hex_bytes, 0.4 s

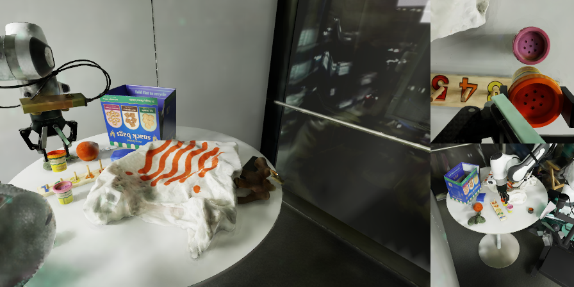R -454 369 651, 6 99 -13, -74 -4 -67, 51. Camera 499, 1 44 90, 100 -3 0

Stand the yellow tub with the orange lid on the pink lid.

9188418A37F0840812DDD
